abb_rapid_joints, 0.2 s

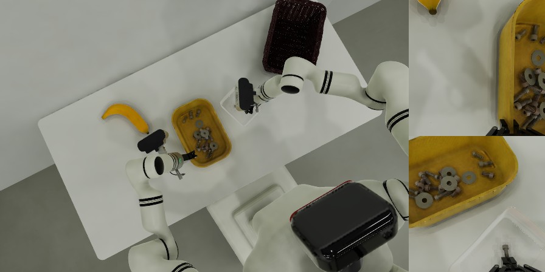R joints 52 96 -133 -66 65 60 -20, 384 -116 36, 14 25 -96, 87 -50 0, 5. L joints -36 -104 103 67 -56 -86 -20, 318 158 49, -8 -29 -95, -8 -95 29, 9. Camera 273 122 1007, 9 -5 -99, -53 -85 0
T_ROB_R: MoveAbsJ [52.1,96.4,-132.8,-65.9,65.4,59.8,-19.7], vmax, fine, tool0;
T_ROB_R: g_MoveTo 4.9;
T_ROB_L: MoveAbsJ [-35.6,-103.7,103.1,66.9,-56.0,-85.8,-19.5], vmax, fine, tool0;
T_ROB_L: g_MoveTo 9.0;

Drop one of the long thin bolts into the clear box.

T_ROB_R: MoveAbsJ [52.3,96.9,-132.9,-64.4,65.7,59.8,-20.5], vmax, fine, tool0;
T_ROB_R: g_MoveTo 19.9;
T_ROB_L: g_MoveTo 4.9;
